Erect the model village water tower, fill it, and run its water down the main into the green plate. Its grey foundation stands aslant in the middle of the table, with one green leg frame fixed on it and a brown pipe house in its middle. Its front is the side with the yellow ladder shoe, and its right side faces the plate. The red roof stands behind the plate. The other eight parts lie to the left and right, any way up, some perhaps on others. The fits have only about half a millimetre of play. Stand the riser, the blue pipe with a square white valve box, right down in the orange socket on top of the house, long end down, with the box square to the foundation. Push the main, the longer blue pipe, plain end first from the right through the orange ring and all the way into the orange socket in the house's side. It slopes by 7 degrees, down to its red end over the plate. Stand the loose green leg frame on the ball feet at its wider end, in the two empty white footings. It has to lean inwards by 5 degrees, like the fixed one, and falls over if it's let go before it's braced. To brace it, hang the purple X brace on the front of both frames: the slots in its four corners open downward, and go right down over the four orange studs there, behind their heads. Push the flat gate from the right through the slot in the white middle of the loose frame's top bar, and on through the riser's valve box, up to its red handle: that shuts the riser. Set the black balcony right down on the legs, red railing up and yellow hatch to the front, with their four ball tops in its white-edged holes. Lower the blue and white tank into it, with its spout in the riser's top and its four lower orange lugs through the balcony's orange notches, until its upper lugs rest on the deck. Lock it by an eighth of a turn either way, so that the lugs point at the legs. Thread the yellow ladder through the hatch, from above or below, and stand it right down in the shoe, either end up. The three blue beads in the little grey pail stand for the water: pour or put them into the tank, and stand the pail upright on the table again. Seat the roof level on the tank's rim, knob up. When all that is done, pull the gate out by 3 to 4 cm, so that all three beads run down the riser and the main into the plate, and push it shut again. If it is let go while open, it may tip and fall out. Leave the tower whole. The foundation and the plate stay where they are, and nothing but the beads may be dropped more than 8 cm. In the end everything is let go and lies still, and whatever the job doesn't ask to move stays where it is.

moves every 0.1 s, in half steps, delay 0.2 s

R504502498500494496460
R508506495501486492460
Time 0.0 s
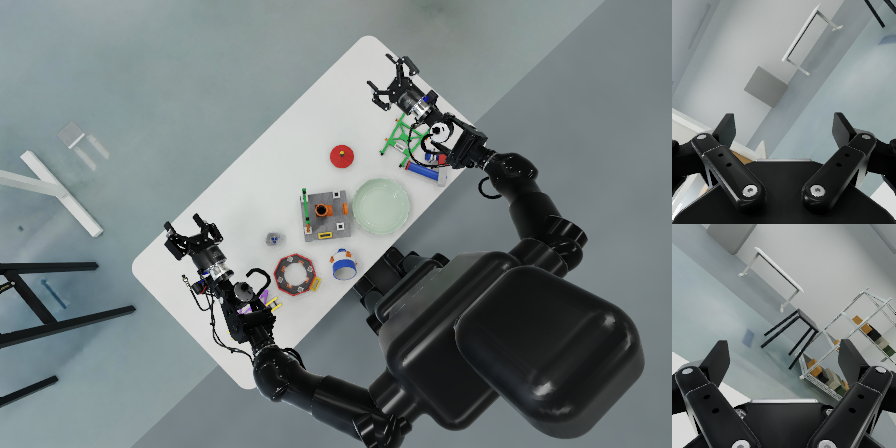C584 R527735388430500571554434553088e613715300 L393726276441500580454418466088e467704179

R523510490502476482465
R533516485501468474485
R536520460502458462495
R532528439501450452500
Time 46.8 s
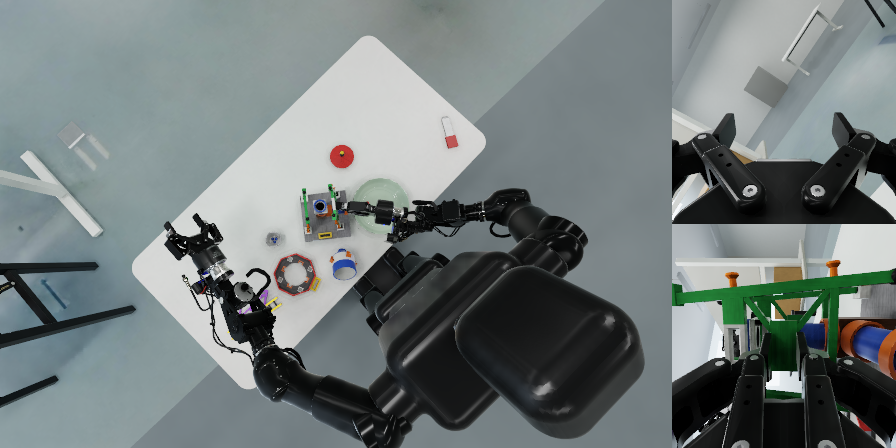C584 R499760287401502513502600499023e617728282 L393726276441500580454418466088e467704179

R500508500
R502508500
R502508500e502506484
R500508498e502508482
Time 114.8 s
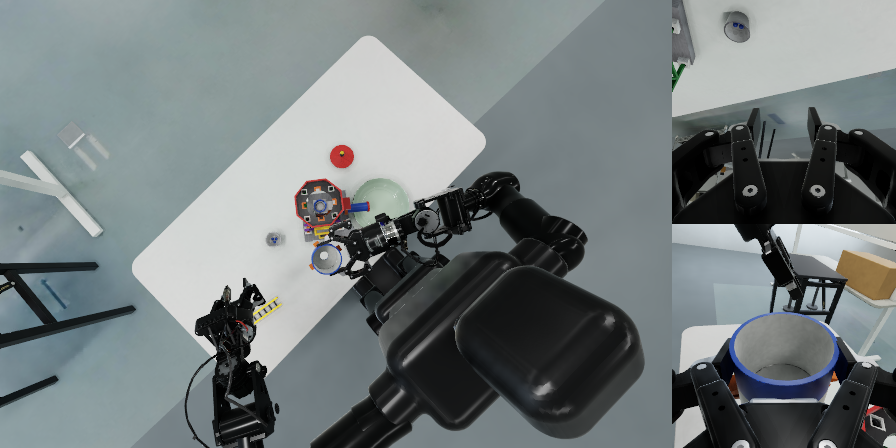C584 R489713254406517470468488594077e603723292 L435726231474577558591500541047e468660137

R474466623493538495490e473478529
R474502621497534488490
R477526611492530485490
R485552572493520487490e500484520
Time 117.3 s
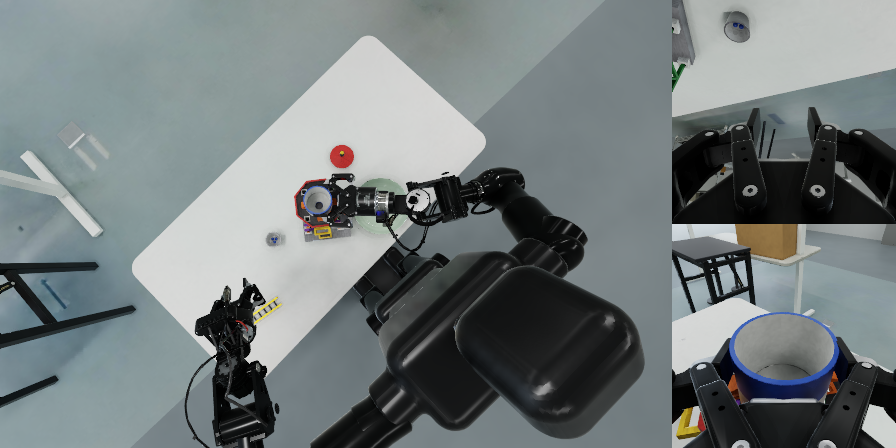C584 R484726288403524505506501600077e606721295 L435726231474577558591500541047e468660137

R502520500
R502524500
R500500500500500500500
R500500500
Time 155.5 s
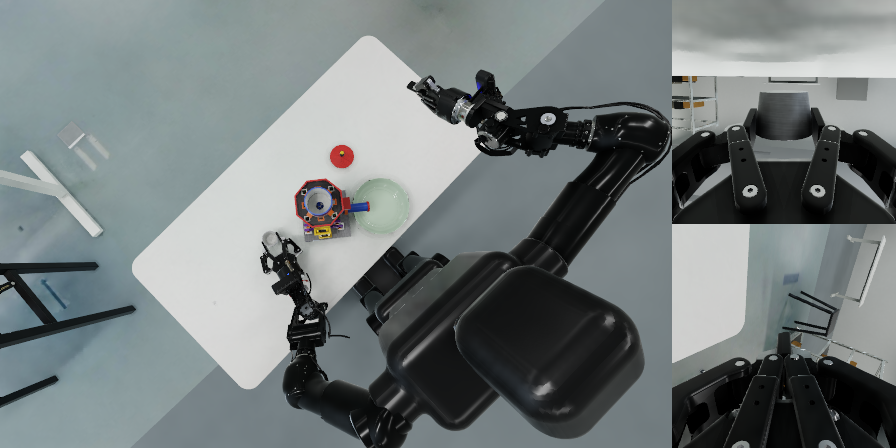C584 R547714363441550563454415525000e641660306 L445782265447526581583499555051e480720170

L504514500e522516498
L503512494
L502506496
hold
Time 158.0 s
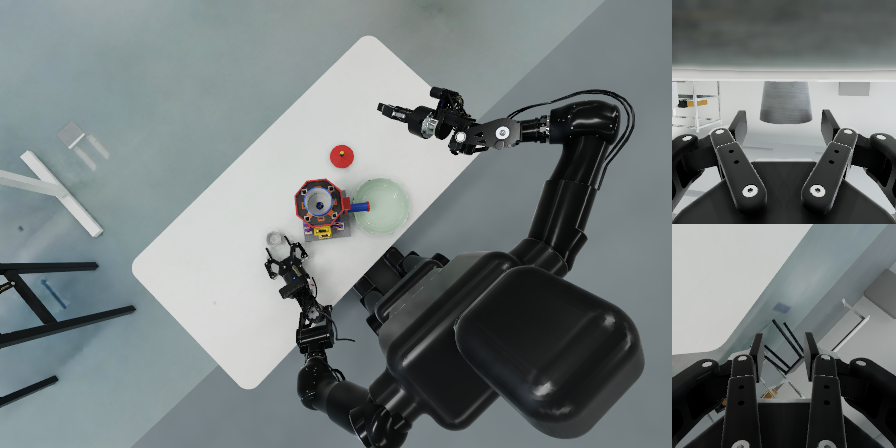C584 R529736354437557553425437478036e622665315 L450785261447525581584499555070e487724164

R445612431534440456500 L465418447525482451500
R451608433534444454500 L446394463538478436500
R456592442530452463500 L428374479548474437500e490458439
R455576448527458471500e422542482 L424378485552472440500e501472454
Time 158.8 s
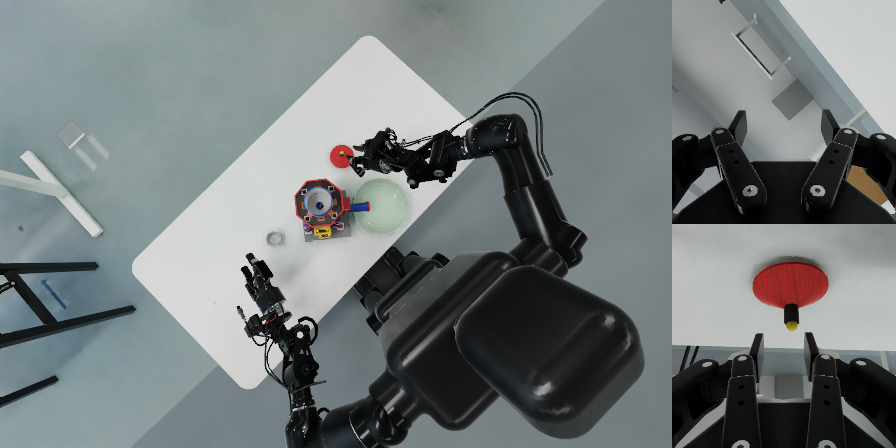C584 R508774333439570538446499416036e586679314 L429745246440523577528416547070e483712140

R494512503 L466398477546478453500
R498506498 L472414481540482456500
L474432484533486465500
L477442486527488473500
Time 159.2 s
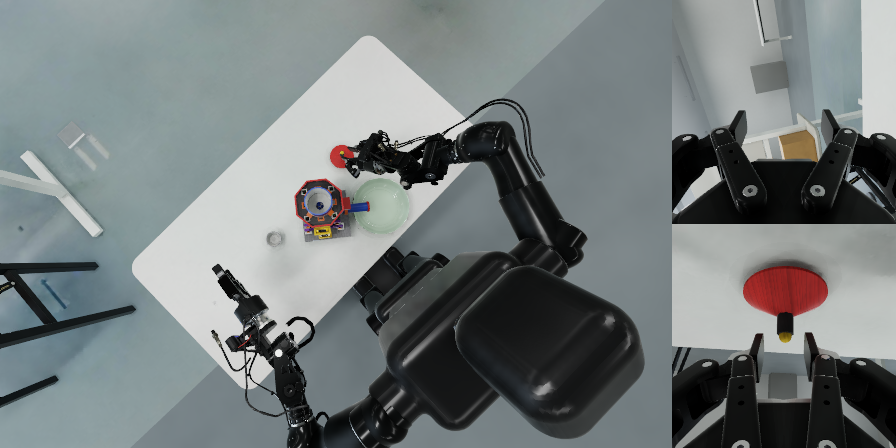C584 R506777333439570537448500415036e583682312 L421726242435519573493402520070e485711136

L485464491518492482500
L492476497511496489500
L498490500505498493500
L498492502
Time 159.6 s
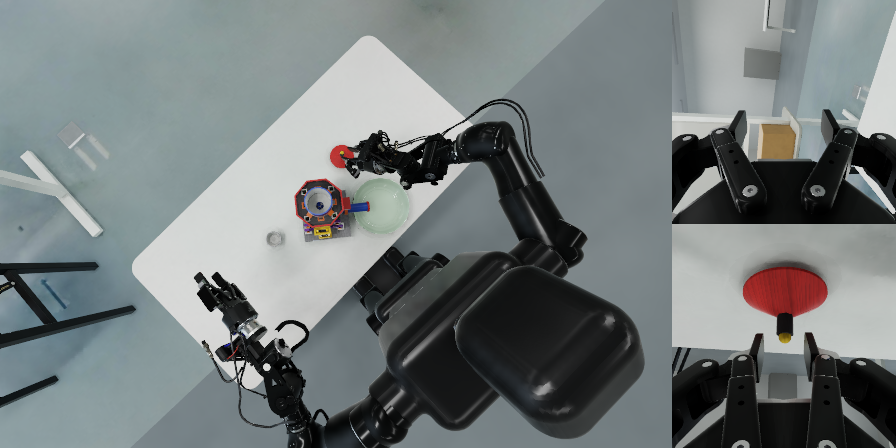C584 R506777333439570537448500415036e583682312 L417716239433519571475403502070e485711136

hold
hold
hold
hold
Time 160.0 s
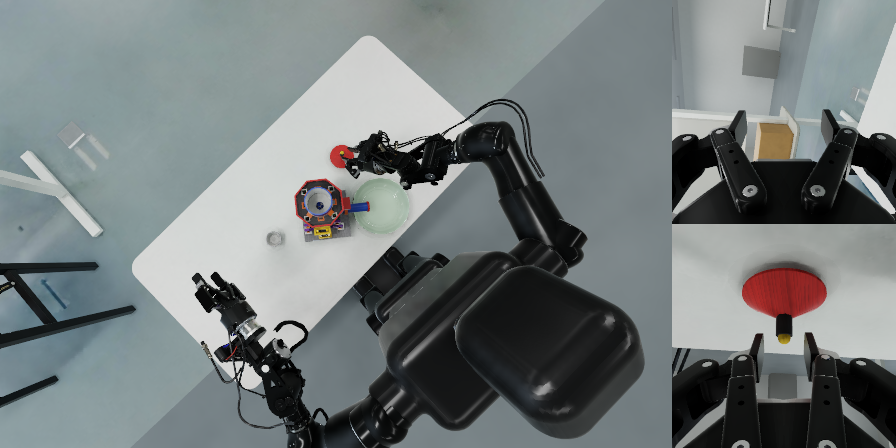C584 R506777333439570537448499415036e583683312 L416715239433519571474403501070e485711137

R494506503500502500500
R488512505498504500500
R486516505
R489516507
R491514507
R490512505
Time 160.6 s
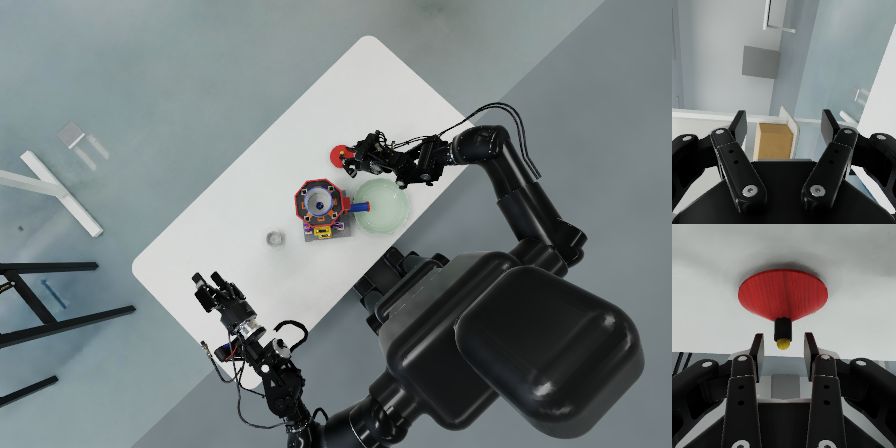C584 R504779334439570538446499416036e581685311 L416714239433519571474403501070e485711137

R490510505
R494508505
R494506505
R494506505
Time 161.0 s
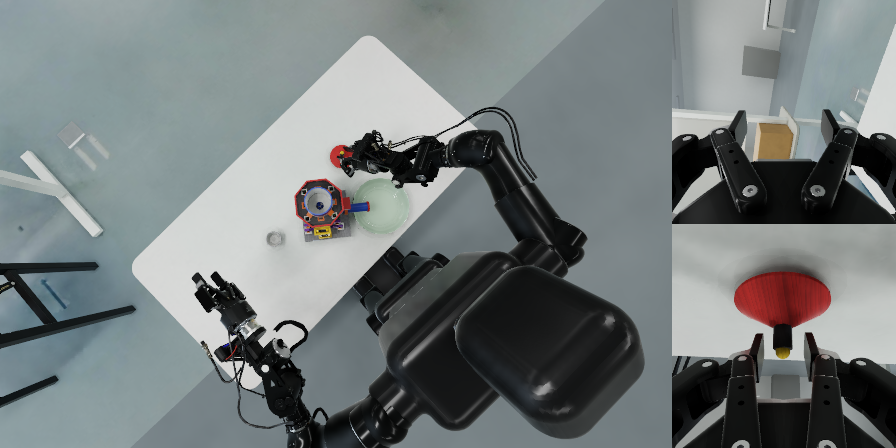C584 R502781335439570538446499416036e580688310 L416714239433519571474403501070e485711137

R496504502500500500463
R500502500500500498463
R500500500500500500476
R500500500502500500484
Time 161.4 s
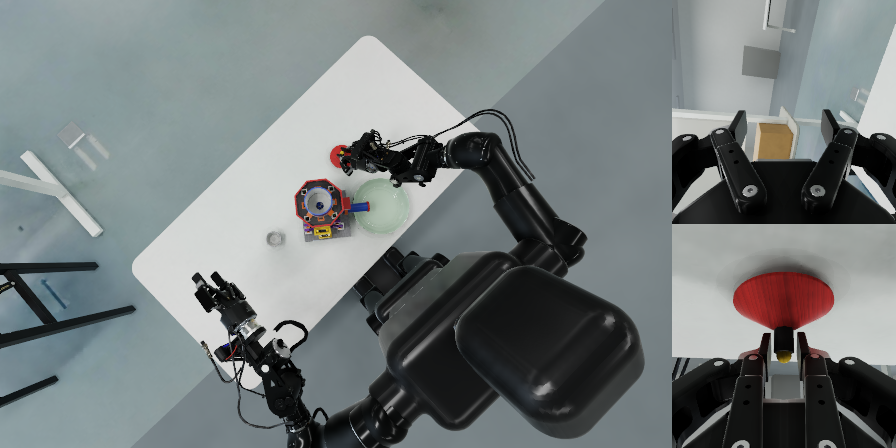C584 R501782336439570538446499416020e579689309 L416714239433519571474403501070e485711137

R500500500502500500484
R500500500500498500484
hold
hold
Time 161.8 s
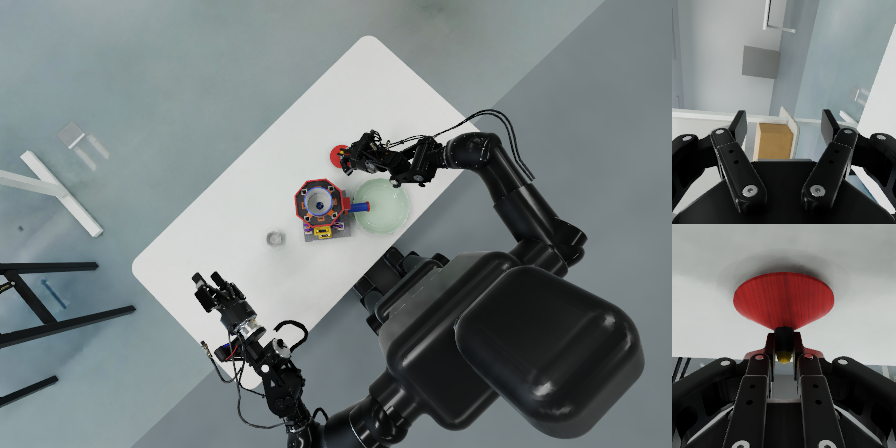C584 R501782335439570538446499416016e579689309 L416714239433519571474403501070e485711137

hold
hold
R500490502
R500478500
R498454496496498500490
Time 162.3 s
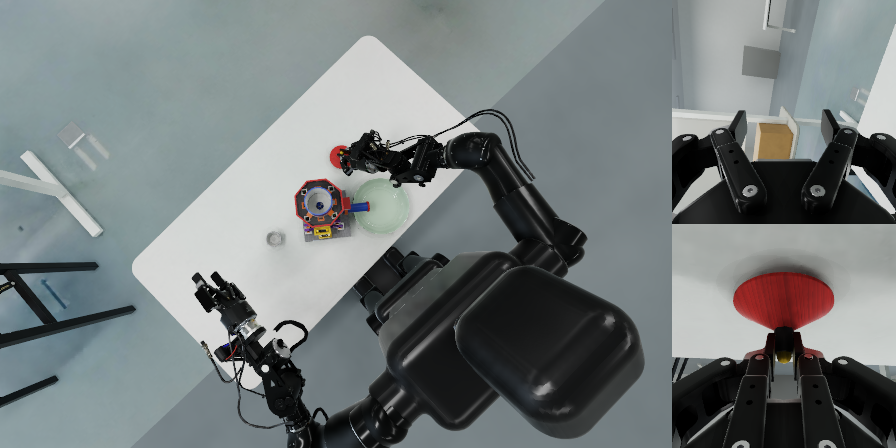C584 R501782335439570537447499415016e579688309 L416714239433519571474403501070e485711137

R499438492492494501490
R492414485484488504490
R487402475479484506490
R476380476485482512490
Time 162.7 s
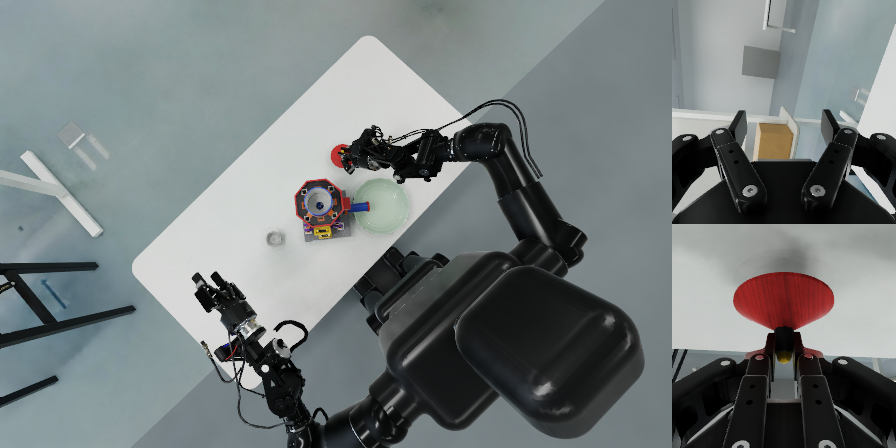C584 R502772333438573529451494413016e583678312 L416714239433519571474403501070e485711137

R471370475489480513490
R465364475495480515490
R464362480500482516490
R463364472502484516490
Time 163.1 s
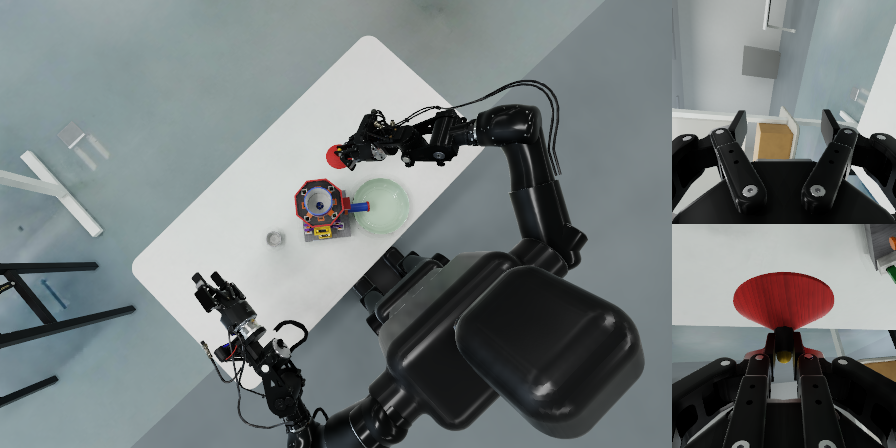C584 R498751328432571515462483409016e589666315 L416714239433519571474403501070e485711137

R463364468504484516490
R467370449503480514490e527456493
R474376436503478512490e525462491
R481396413501470506490
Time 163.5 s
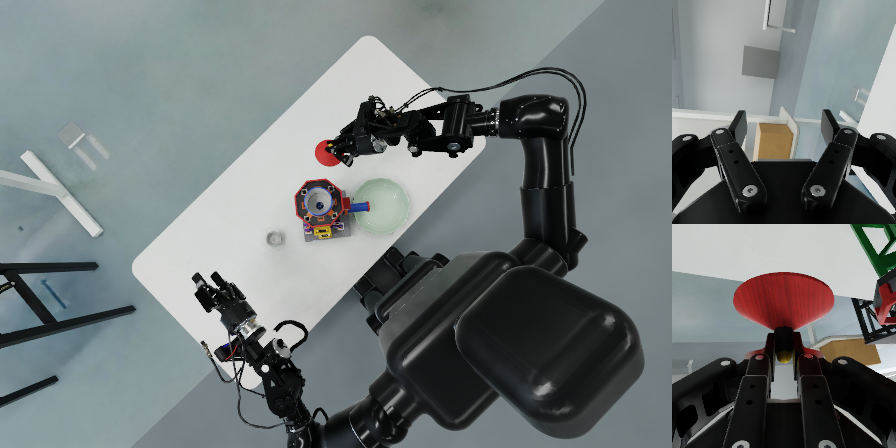C584 R491723320423564506477482404016e595653313 L416714239433519571474403501070e485711137

R487410395500464502490
R489440387508458497490
R487460387514454495490
R482490399521454492490
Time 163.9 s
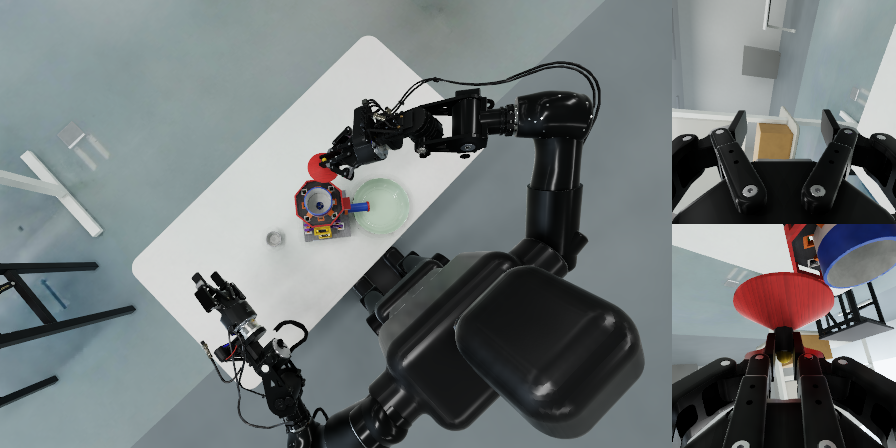C584 R489706301423563489501484401016e596646310 L416714239433519571474403501070e485711137

R478504418527458493490
R485526449520474496490
R491538475510488499490
R497538492
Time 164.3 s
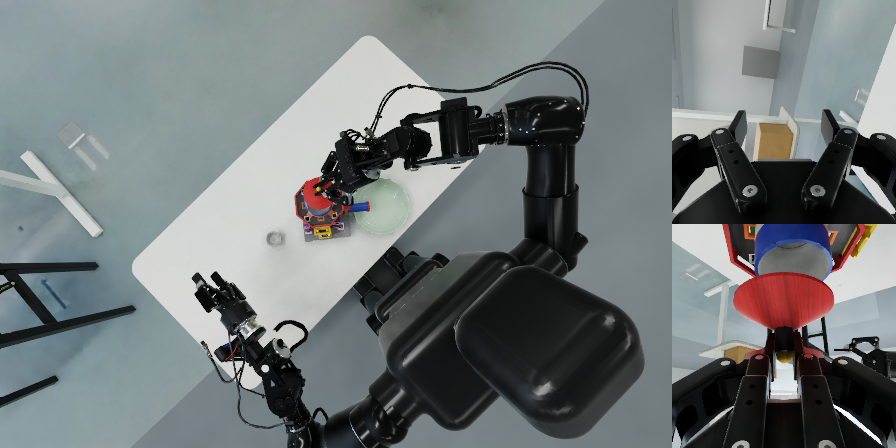C584 R487706286431569480525497403016e589643307 L416714239433519571474403501070e485711137

R499528494
R500512496
R500504496
R498500496
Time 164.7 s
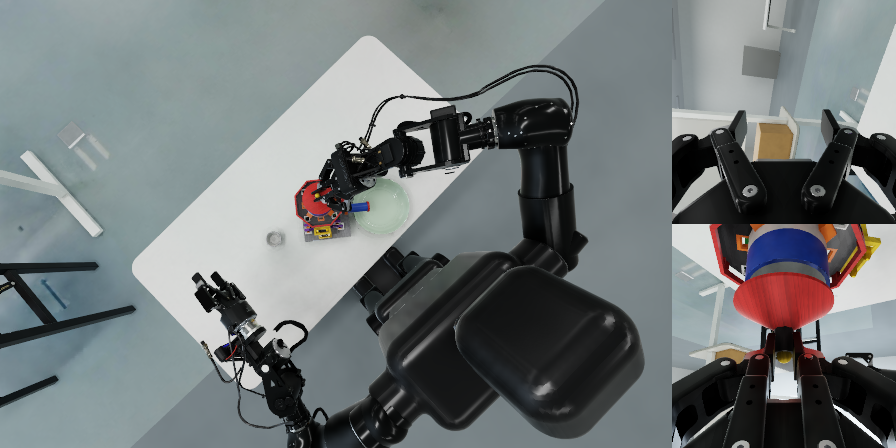C584 R486713285432570480528500404016e586644307 L416714239433519571474403501070e485711137

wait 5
R498502496498498500490
R498504496496498502490
R500506498
R502508500
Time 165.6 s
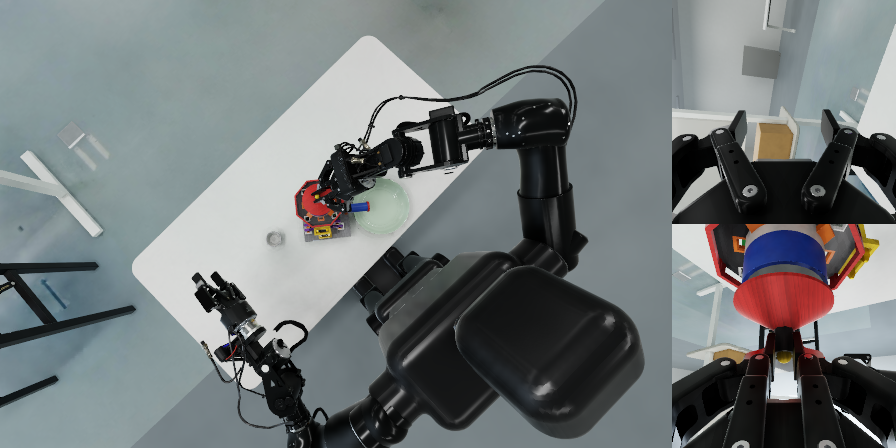C584 R486713284431569478529499404016e586645307 L416714239433519571474403501070e485711137

R500506500
R500508502
R500508502
R502510502
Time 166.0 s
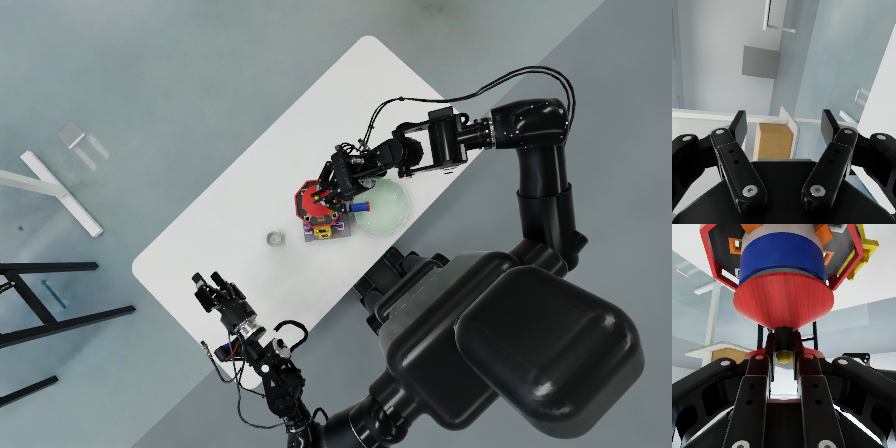C584 R486714284431569478529498404016e586646308 L416714239433519571474403501070e485711137

R500508500
R500510500
R500510500
R502510500
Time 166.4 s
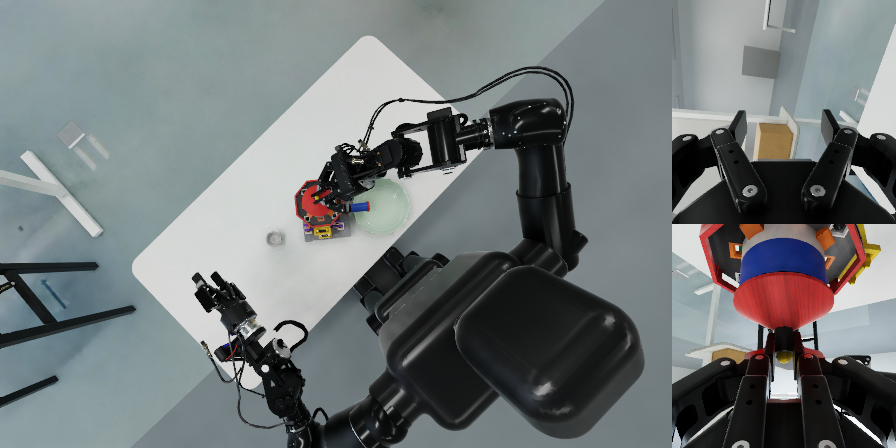C584 R486715284431569478529498404016e586647308 L416714239433519571474403501070e485711137

R502508500
R500500500
hold
hold
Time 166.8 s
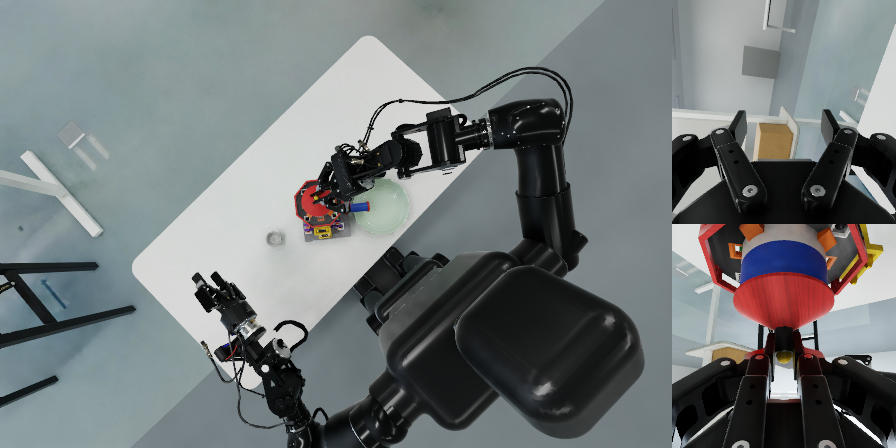C584 R485716284431568478529498404016e585647308 L416714239433519571474403501070e485711137

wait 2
R502502500
R504502500
R504504500
R504504500
hold
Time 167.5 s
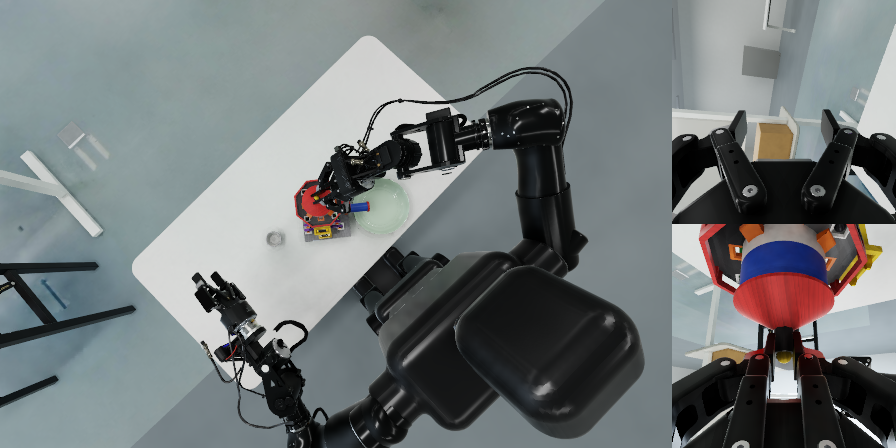C584 R486716284431569478529498404016e585647308 L416714239433519571474403501070e485711137

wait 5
R500502502500500502523
R500502502500500502523
R500500502500500500519
hold
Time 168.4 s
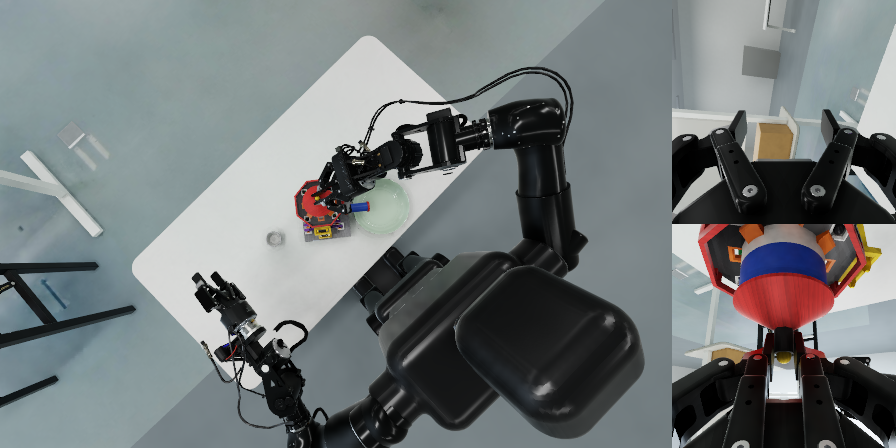C584 R486717284431569477529498404034e586647308 L416714239433519571474403501070e485711137

R506490501
R516482502
R531466511
R544454516
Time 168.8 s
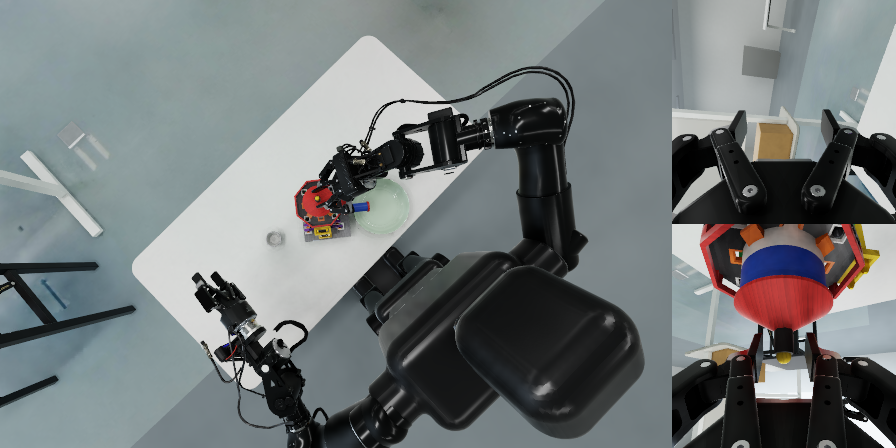C584 R488715284431569478529499404038e589646309 L416714239433519571474403501070e485711137

R555476525496498522500
R561502530490496543500
R579544524480500544513
R582558516476504545513
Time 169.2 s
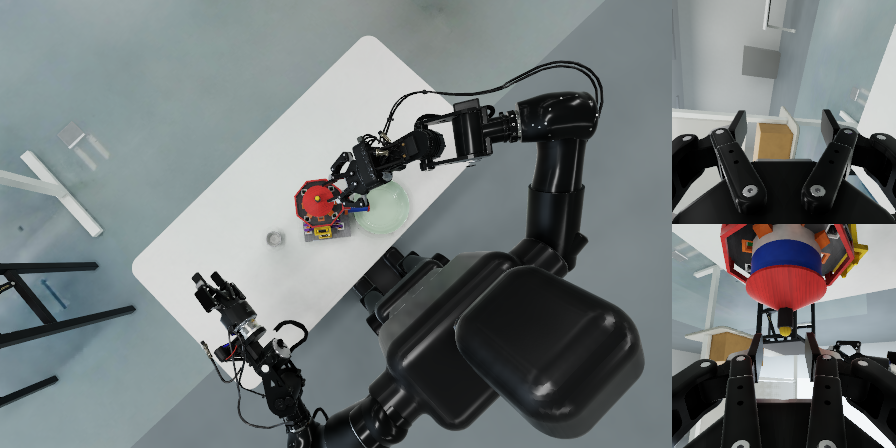C584 R495709287424560475532501405038e599646311 L416714239433519571474403501070e485711137

R575588511481510536508
R566610514489514529500
R547618503492516521500
R532620501495518513500e500614502
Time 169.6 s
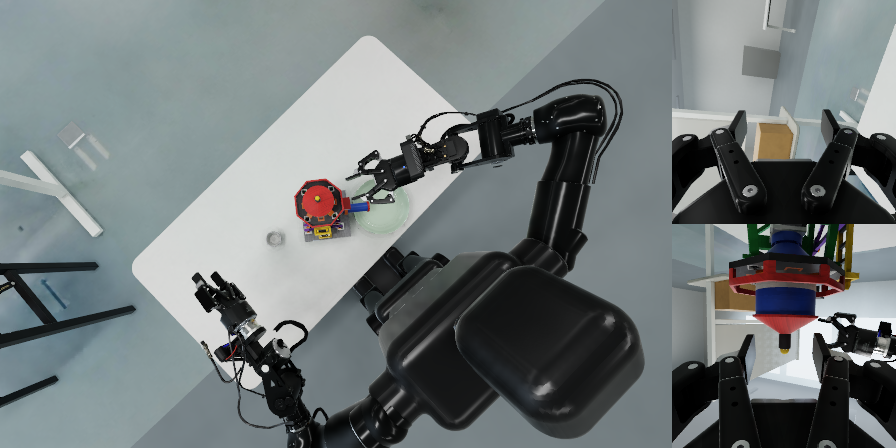C584 R511723291407527474528502404050e615665316 L416714239433519571474403501070e485711137

R521602486495516509500e505612493
R516586482491518509500
R496560478493512507500
R478544478494506503500
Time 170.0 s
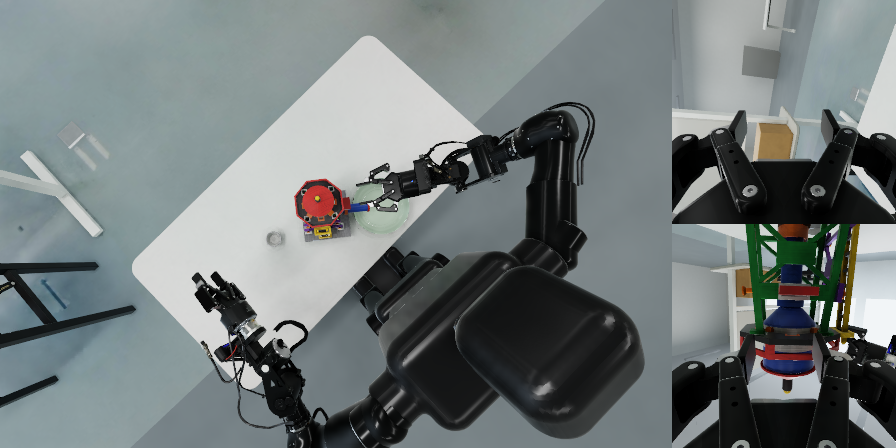C584 R515742291403519484517502401050e615682316 L416714239433519571474403501070e485711137

R473518487e501546486
R477508490e515538486
R490502501
hold
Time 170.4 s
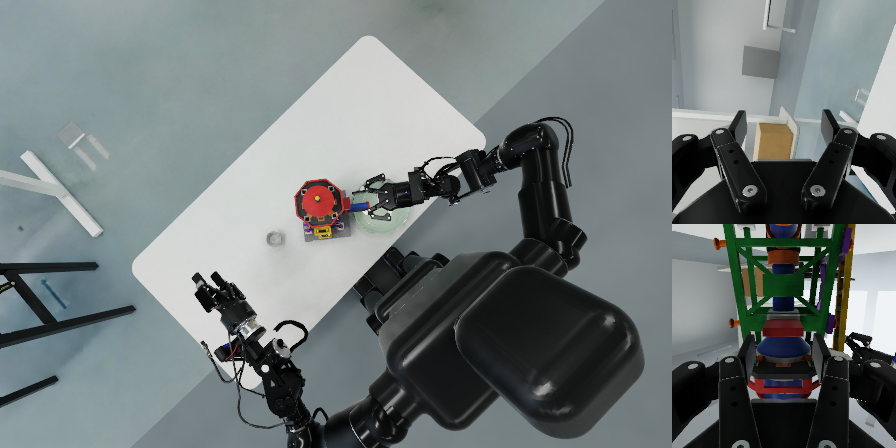C584 R511749288402517487513499401050e613693314 L416714239433519571474403501070e485711137

hold
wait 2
R491502495
R483506494
R475506492
